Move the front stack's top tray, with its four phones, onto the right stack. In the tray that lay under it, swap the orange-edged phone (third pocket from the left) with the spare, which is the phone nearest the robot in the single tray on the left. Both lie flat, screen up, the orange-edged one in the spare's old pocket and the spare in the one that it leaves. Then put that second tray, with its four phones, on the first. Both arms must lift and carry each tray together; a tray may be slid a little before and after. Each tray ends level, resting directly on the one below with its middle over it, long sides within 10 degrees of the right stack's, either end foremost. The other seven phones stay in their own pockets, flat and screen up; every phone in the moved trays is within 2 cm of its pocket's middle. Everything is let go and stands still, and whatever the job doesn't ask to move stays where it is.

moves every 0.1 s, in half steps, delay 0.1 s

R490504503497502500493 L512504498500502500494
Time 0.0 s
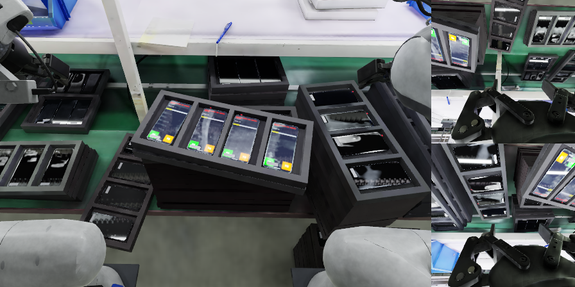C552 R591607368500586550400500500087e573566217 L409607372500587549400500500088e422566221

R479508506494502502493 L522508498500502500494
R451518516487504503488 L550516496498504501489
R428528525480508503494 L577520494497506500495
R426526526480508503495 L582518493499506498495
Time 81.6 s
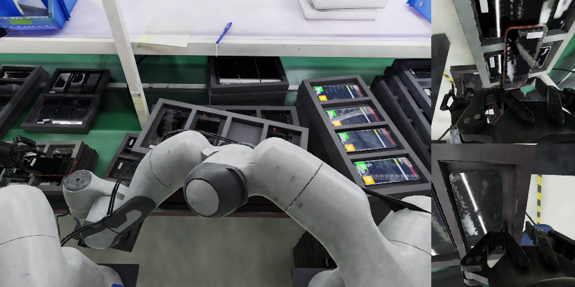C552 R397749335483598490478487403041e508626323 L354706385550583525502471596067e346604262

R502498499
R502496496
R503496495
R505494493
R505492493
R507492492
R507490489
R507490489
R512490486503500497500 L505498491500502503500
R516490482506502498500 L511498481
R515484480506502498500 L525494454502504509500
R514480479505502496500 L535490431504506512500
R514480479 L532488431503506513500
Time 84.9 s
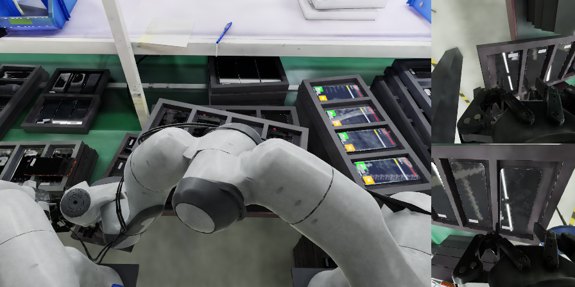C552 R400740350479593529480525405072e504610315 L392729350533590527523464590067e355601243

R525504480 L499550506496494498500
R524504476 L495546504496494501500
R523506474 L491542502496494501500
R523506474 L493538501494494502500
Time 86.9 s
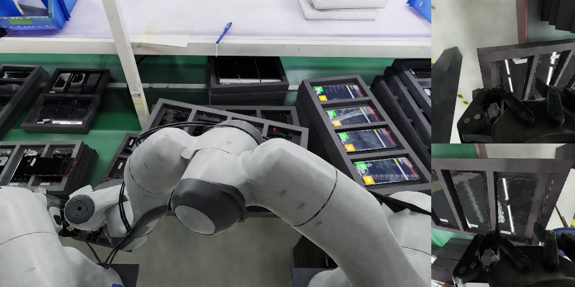C552 R404741348480593530478525406072e504607314 L392740350533591526521466592067e351612246

R497504503
R497504503
R497504503
R498504501
R498504501
R497504500
R497504500
R497504500
R496502501
R496500501 L503496500
R495500504 L503496500
R497500503
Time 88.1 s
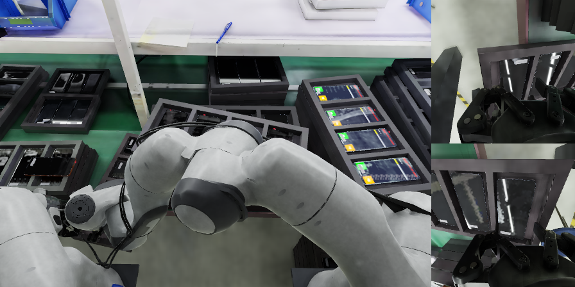C552 R404741348480593529478525406072e504608314 L392740351533591526520466592067e352612245

hold
hold
hold
hold
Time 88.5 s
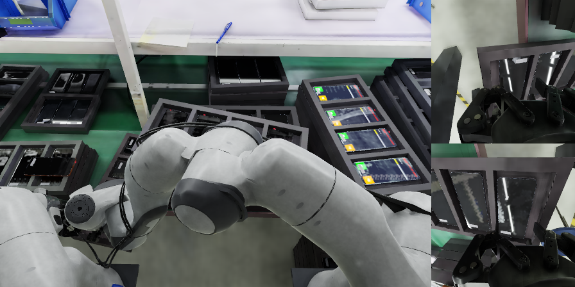C552 R403741348480593530478525406072e504608314 L393740351533591526520466592067e352612245

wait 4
R500502503503500500500 L495504497
R498504504 L492508496
R496506508 L486512496
R495508509 L483514495501502502500
R496514511 L486522501
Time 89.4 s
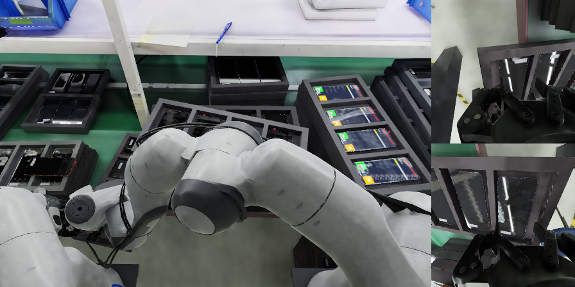C552 R403741348480593530479525406072e504609314 L392740350533591526521466592067e352612245

R499520511 L489530506
R500528510 L493536508
R500530510 L496544508
R499524508 L501540507
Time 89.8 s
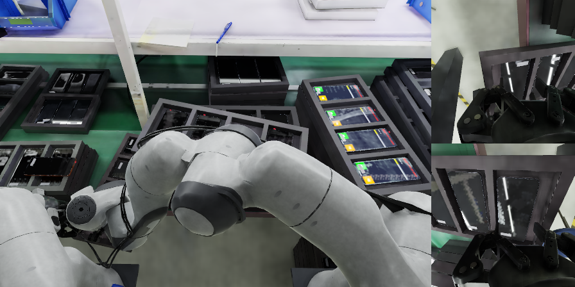C552 R403745349480593530478525406072e503611315 L391741350533591526521466592067e352613245

R498520507 L501542507
R495518507 L501540507
R495516507 L498540507
R495514504 L498540504
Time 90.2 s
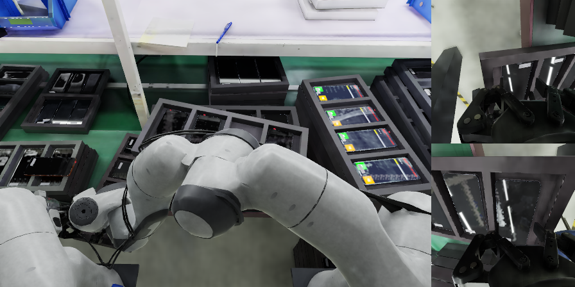C552 R403748349480593530478525406072e503614315 L391744350534590526520466592067e351616245

R496514501 L497540503
R494512499 L497536503
R494510499 L497532503
R493506498 L498526504
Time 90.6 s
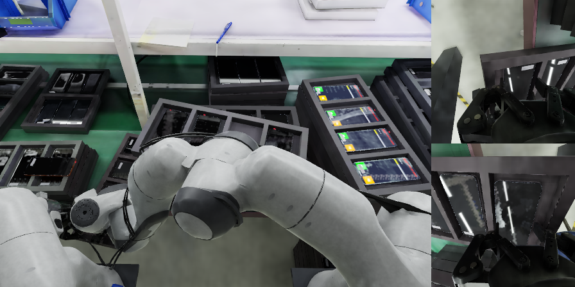C552 R404750349480593530478525406072e503616315 L391746350534590526520466592067e351618245

R493504498 L498524504
R493502498 L498522504
R493500498 L495522504
R493500498 L497520505
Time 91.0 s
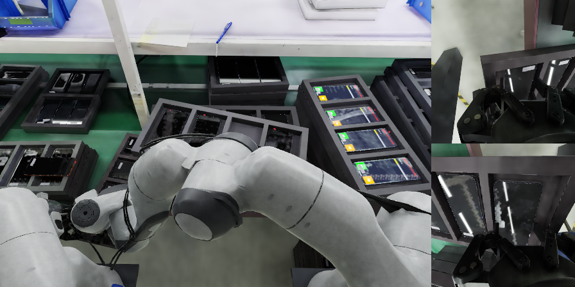C552 R403750349480593530478525406072e503617315 L391747350533591526521466592067e351618245

R493500498 L497516503
R494500499 L497510503
R496500498 L497504500
L496500498
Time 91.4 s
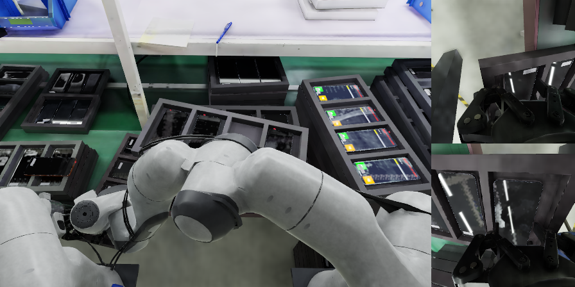C552 R403750349480593531479527406072e503617314 L391749351533591526523466591066e350620247

L497498497
L497496497
L497496497
L497496497
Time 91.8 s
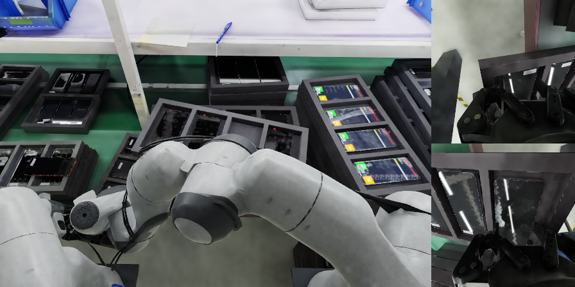C552 R403750349480593531479527406072e502617314 L391749351533591526522466591066e350620247

L497496497
L499494498
L498490501
L500490503
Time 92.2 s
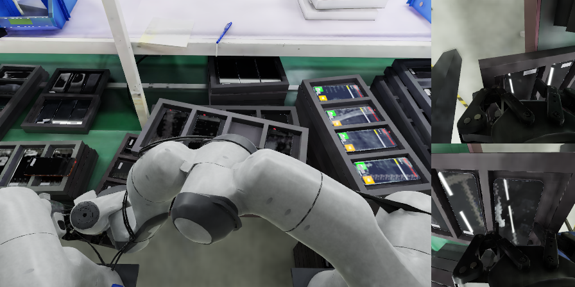C552 R403750349480593531478527406072e502617314 L391749351533591526521466592066e350620247

L499490506
L501490507
L500490510
L502490512
L503490513
L503490513
L503490513
L503490513
L501490514
L502492512
L502494509
L501494507
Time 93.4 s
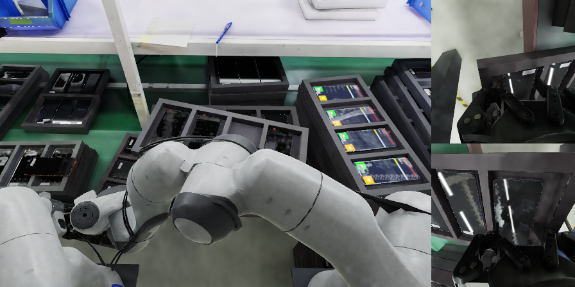C552 R403750349480593531478527406072e502617314 L391749352533591526521466592067e350620248

L501494507
L501494507
L501494507
L501494507
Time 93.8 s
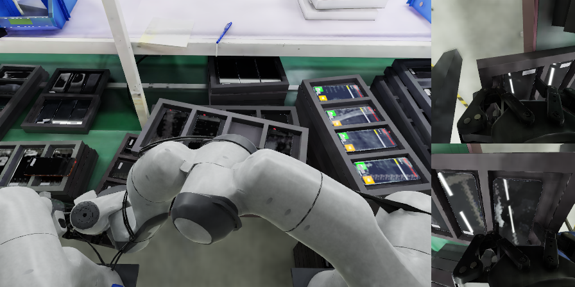C552 R403750349480593531478526406072e502617314 L391749352533591526522466592067e350620248

L501494507
L503494513
R499500496 L504496517
R499500493 L506496526
R498500491 L506496533
R500500490 L508494539
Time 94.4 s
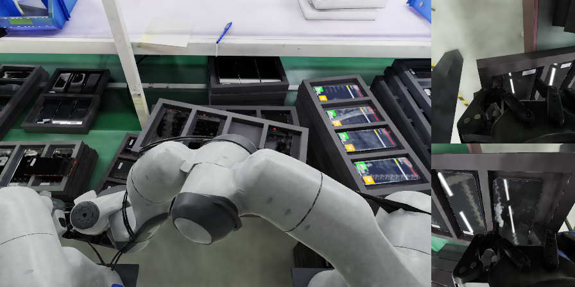C552 R403750349480593531478526406072e502617314 L391749352532592524522468592067e349620249

R498500488 L509494544
R498500488 L511494545507500497500
R498500488 L511494545507500497500e488514527
R498500488 L510486548509498495500e490508526
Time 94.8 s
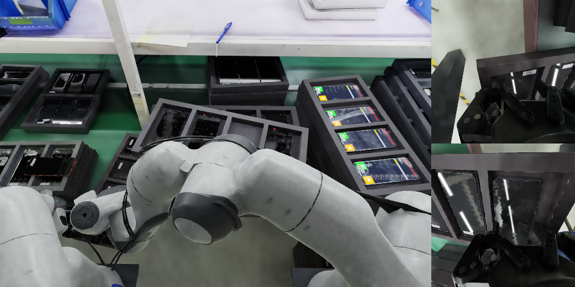C552 R403750349480593531478526406072e502617314 L391749352531592522523470593067e349619250

R498500488 L510478548509498495500
R498500488 L510470548511498494500
R498500488 L512460550511498494500
R498500488 L510452551513498494500
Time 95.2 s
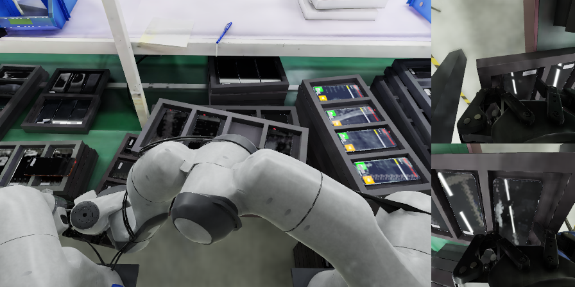C552 R403750349480593531478526406072e502617314 L391749352531593521523472593067e348618252

R498500488 L511448552513498494500
R498500488 L511450552513498494500
R498500488 L511450552513498494500
R498500488 L511452552515498493500
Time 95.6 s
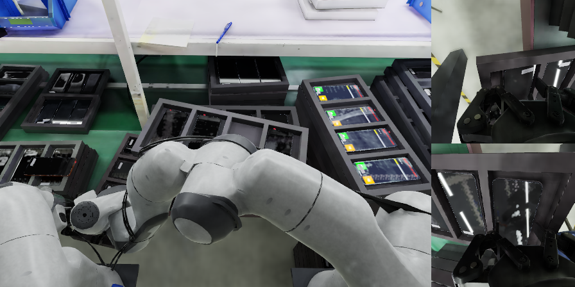C552 R403750349480593531478526406072e502617314 L391746352530593520523472593067e348615252

R498500488 L511454552515498493500
R498500488 L512460550515498493500
R498500488 L512462550514496492500
R498500488 L510464548514496492500
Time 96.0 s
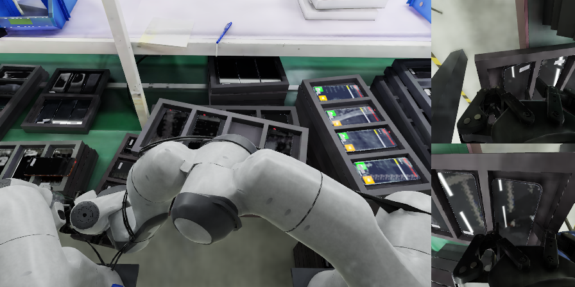C552 R403750349480593531478526406072e502617314 L391743353530593520524472593067e348612253

R498500488 L512470547514496492500
R498500488 L511476545514496492500
R498500488 L509480544514496492500
R498500488 L511482542514496492500
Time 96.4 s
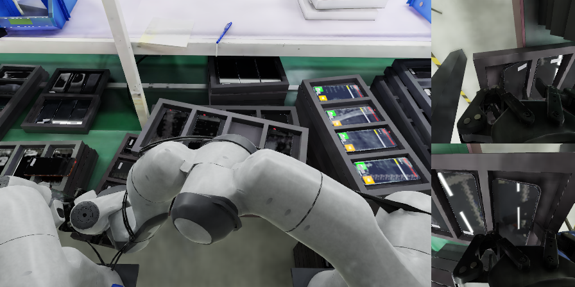C552 R403750349480593531478526406072e502617314 L391741354530593521524472593067e348611253

R498500488 L510484541512496493500
R498500488 L510484541512496493500
R498500488 L510484541512496493500
R498500488 L510484541512496493500
R498500488 L510486541512496493500
R498500488 L510486541512498493500
R498500488 L510486541512498493500
R500498497504498499500 L510486541512498493500
R499498506509498498500 L510488541512498493500
R501498507509500498500 L508488539512498493500
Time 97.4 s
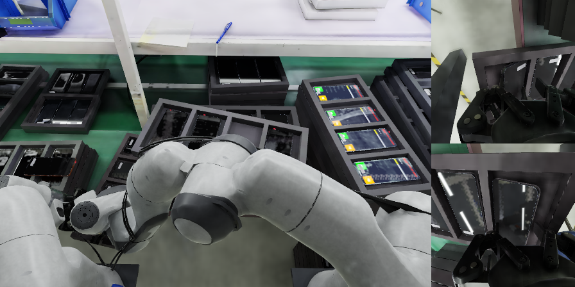C552 R402750349480593531478527406072e502617313 L391741354530593521524472593067e348611253

R503496513510500497500 L508488539512498493500
R505496519510500497500 L508488539512498493500
R506496521510500497500 L508488539512498493500
R507494525512500496500 L508488539512498493500
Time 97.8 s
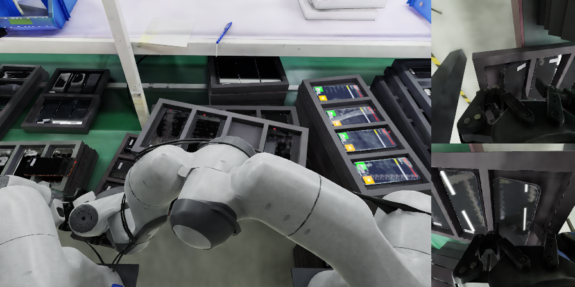C552 R402750350480592534478530407072e501617312 L391741354530593521524472593067e348611253

R508492529513500497500 L508488539512498493500
R510490528512500496492 L508488539512498493500
R510490525510500497492 L508488539512498493500
R510490525509500495495 L508488539512498493500
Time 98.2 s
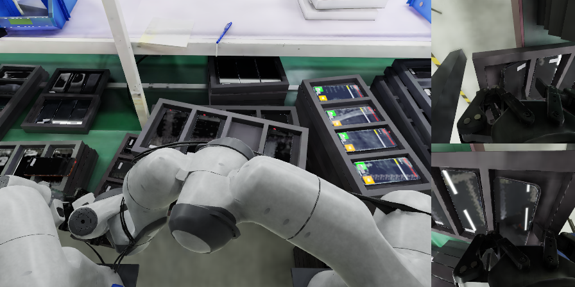C552 R402750349480591535479531407063e501617310 L391741354530593521524472593067e348611253

R512490531509500495500 L508488539512498493500
R512490531507502497500 L508488539512498493500
R512490531507502497500 L508488539512498493500
R512490531507500497500 L508488539512498493500
R513490528507500497500 L508488539512498493500
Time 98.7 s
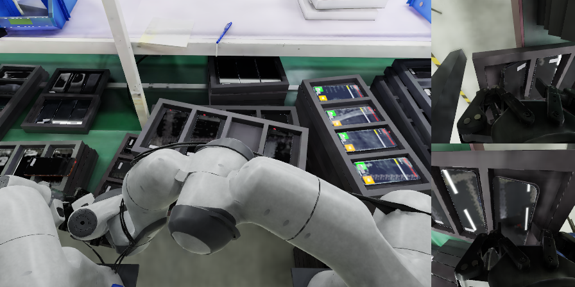C552 R402750350480591537479533408064e501617310 L391741354530593521524472593067e348610253

R510490522505502496500 L508488539512498493500
R507492515 L508488539512498493500
R501492504 L508488539512498493500
R499494498 L508488539512498493500
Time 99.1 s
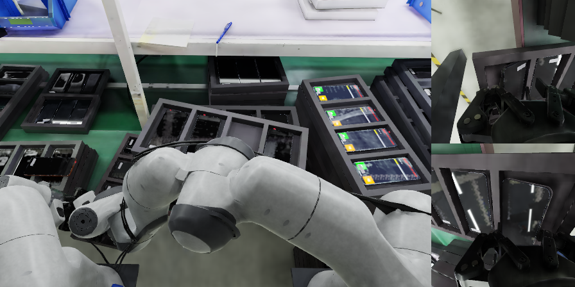C552 R403749353482590539479535409064e501617311 L391741354530593521524472593067e348610253

R500498497 L508488539512496493500
L508488539512496493500
L510490538512496493500
L510490538512498493500
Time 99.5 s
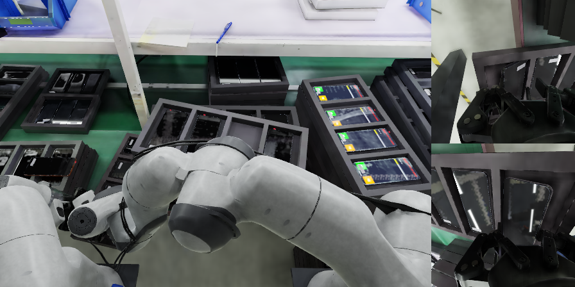C552 R403748353482590539478535409064e501616311 L391740354530593521524472593067e348610253

L510490538512498493500
L510490538512498493500
L510490538512498493500
L510490538512498493500
L510490538512498493500
L510490538512498493500
L510490538512498493500
L510490538512498493500
R502496496 L509490537512498493500
R501492494 L506492536512498493500
R499484496504498499494 L505494529512498493500
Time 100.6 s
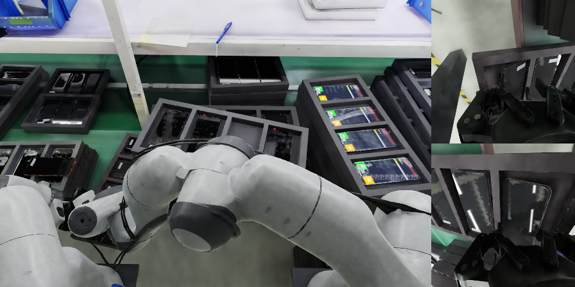C552 R403749353482590539478535409064e501616311 L391740354530593521524472593067e348610253

R500478497509498498494 L504496525512498493500
R501470502513500497493 L500500510512498493500
R503462507516502497500 L497504493512498493500
R504460512516504497500 L495506484512498493500
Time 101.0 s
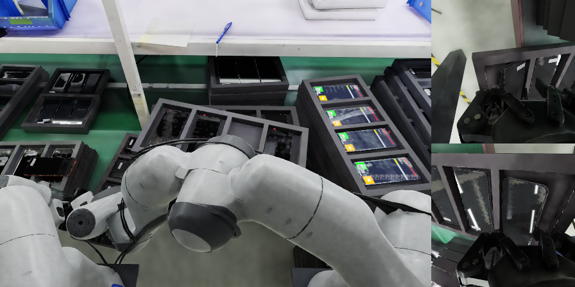C552 R403747352482590540481537409057e501615310 L391740354530593521523471593067e349610252

R504456517514504499500 L493510472509500492500
R505460519510504500500 L492500465508500494500
R505464519508504501500 L494490461505500493500
R505476516507504502500 L495472458503500495500
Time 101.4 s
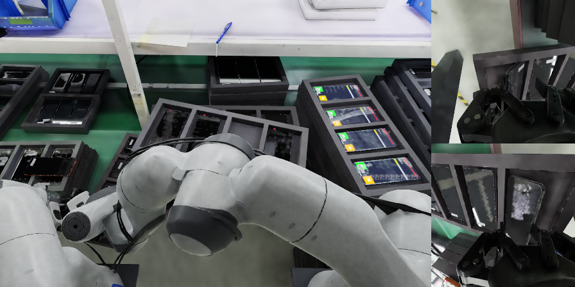C552 R403742353483588544481541411056e500611308 L390739354531592526522467592067e350610249

R504484512506504501500 L497458454
R505490506504504502478 L487448462
R504492505504504502478 L477442468
R504494505504504502460 L462446474
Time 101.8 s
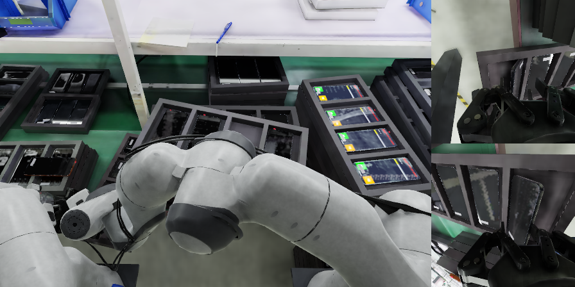C552 R404741354483588545481542411043e501610308 L388733352532591527521465591067e353604246

R503496507504504502460 L453454479
R502496506504502502466 L447464481
R500498503503502500475 L445472483
R500498500501502502484 L463486479
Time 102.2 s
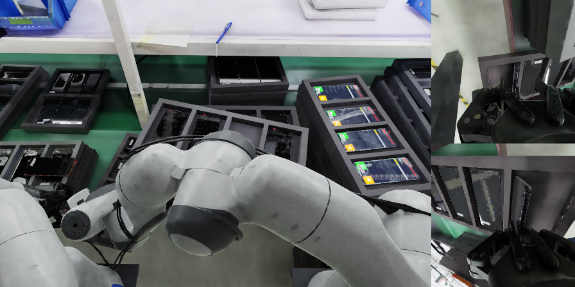C552 R404741355484587546480543412010e500609308 L381726353532591528521465591067e355597245

R499498498501500502490 L477498475e516496475
R497488497501500502490 L489506473e512504477
R498478494501500502490 L494510474
R497466493497500503490 L497510477
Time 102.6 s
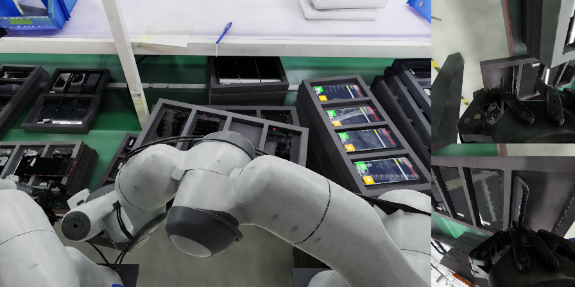C552 R404741355484587547480543412010e500609307 L378724353531591527521466591067e356595244

R494456492494500502490 L498508478
R494454492493500503490 L498508481
R495462491491500502490 L500506487
R498470491491500502490 L503504495
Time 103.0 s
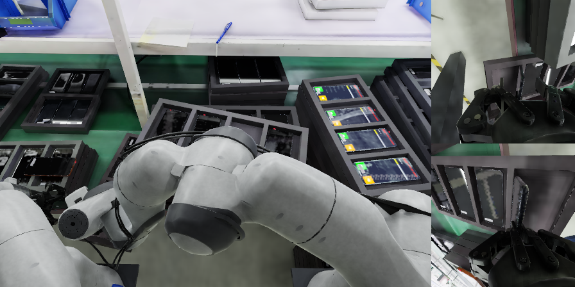C552 R404736355483587547479543412010e501605307 L377725350532591526521466592067e357595243

R500476490488500502490 L508504501
R501478492488500502490 L508502504
R498476491486498501490 L507502502
R497474493486498501490
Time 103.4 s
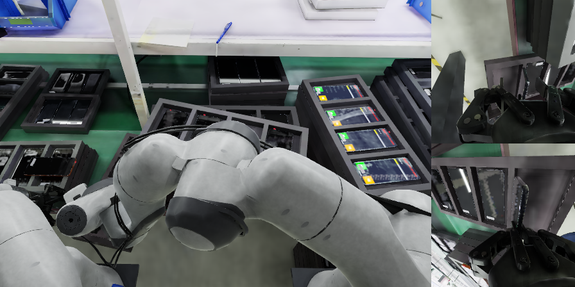C552 R404733354483587546478542412010e502602308 L378725350533591527521466591067e357596241

R495480494488496502490
R495486494491496502490
R495492491493496501490
R494494489493496501490
